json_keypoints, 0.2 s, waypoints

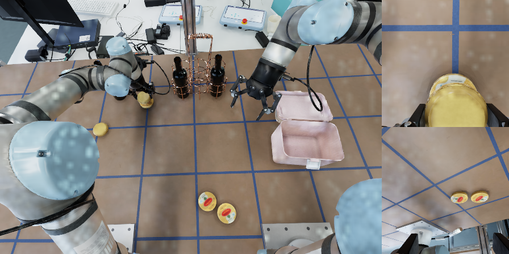R 458 -167 269, -56 40 -72, -57 -82 -1, 88. L 687 249 55, 0 0 -100, 1 -100 0, 72. Camera 183 -16 789, 41 4 -91, -2 -100 -5
{"right": {"points": [525.2, -215.7, 355.6, 488.8, -123.0, 269.5, 427.1, -211.8, 267.9]}, "left": {"points": [687.8, 248.6, 175.4, 687.7, 202.7, 55.4, 686.8, 294.8, 55.5]}}

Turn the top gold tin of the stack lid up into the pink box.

{"right": {"points": [544.3, -204.9, 328.3, 506.3, -94.8, 267.0, 425.2, -161.3, 293.4]}, "left": {"points": [687.4, 248.6, 174.4, 687.0, 222.8, 54.3, 686.5, 274.6, 54.4]}}
